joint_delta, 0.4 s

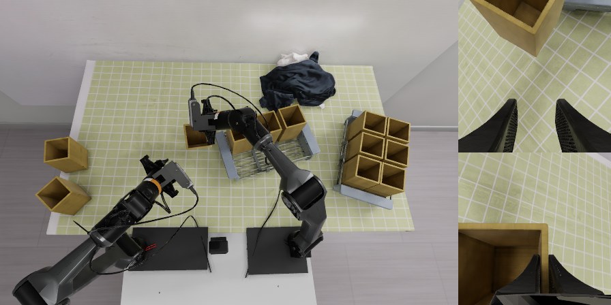R joints 35 110 -104 31 50 -83, 389 70 223, 28 65 -71, 89 9 44, 6. L joints -42 57 -50 22 49 4, 239 151 229, 66 -19 -73, -68 -57 -46, 29. Camera 3 0 982, 35 -5 -94, -4 -100 4

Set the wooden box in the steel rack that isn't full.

R496438504432516665494 L600446523462538476501
